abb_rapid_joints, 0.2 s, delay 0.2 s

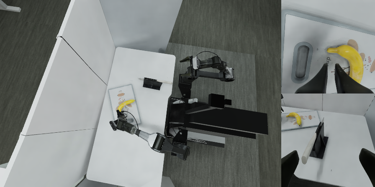R joints 5 -1 -29 4 63 -9, 103 -281 260, 87 14 -47, 18 -98 6, 100. L joints -14 131 -109 -14 58 -45, 490 135 80, 18 -25 -95, 58 -76 31, 12. Camera 331 164 1142, 4 -23 -97, -98 -17 0
T_ROB_R: MoveAbsJ [5.0,-1.1,-29.0,4.3,63.0,-9.3], vmax, fine, tool0;
T_ROB_R: g_MoveTo 99.8;
T_ROB_L: MoveAbsJ [-13.7,131.1,-108.9,-13.6,58.2,-45.3], vmax, fine, tool0;
T_ROB_L: g_MoveTo 11.9;

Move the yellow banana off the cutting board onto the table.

T_ROB_L: MoveAbsJ [-28.9,133.0,-115.6,7.3,60.2,-70.7], vmax, fine, tool0;
T_ROB_L: g_MoveTo 53.6;
